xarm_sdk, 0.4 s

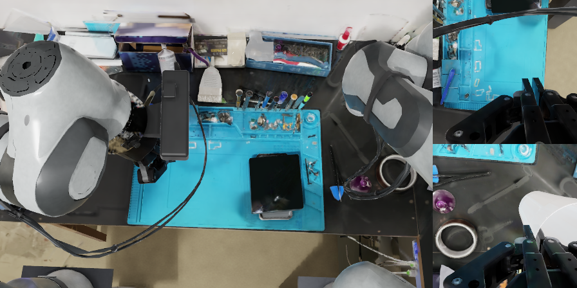R 429 -348 180, 12 1 -99, 99 6 12, 5. L 266 68 274, 1 -29 -96, -100 -5 0, 7. Camera 71 -24 963, 30 1 -95, 4 -100 0
right.set_servo_cartesian([428.8, -347.9, 180.5, 173.1, 0.0, 93.4])
right.set_gripper_position(51)
left.set_servo_cartesian([266.0, 67.7, 274.2, -180.0, -17.1, -87.2])
left.set_gripper_position(65)

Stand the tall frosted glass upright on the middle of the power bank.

right.set_servo_cartesian([385.2, -302.9, 180.5, 173.0, 0.1, 93.4])
right.set_gripper_position(0)
left.set_servo_cartesian([265.8, 67.8, 274.1, -180.0, -17.0, -87.2])
left.set_gripper_position(60)
